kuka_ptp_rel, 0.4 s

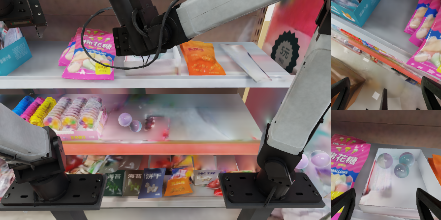R joints 61 88 60 2 49 19, 317 65 421, 95 14 -29, 16 -99 2, 83. L joints 20 57 75 -71 -6 -8, 215 338 465, 53 30 -79, 50 -87 0, 98. Camera -249 2 598, 80 -2 -60, -1 -100 1

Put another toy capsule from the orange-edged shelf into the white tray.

R: PTP_REL {A1 5.40, A2 1.44, A3 -4.52, A4 -0.14, A5 0.19, A6 4.62}
R: GRIP(84.5)
L: GRIP(98.0)
